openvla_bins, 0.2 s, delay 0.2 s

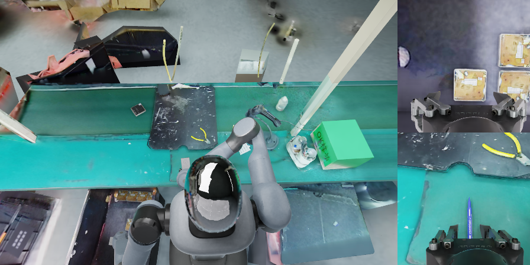R -66 217 1263, -4 2 100, 99 -11 4, 40. L -421 745 1416, 3 50 87, 4 -87 50, 97. Camera 1230, -2 -49 -87

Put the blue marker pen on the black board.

128 128 129 128 128 128 0 120 100 94 134 124 140 240
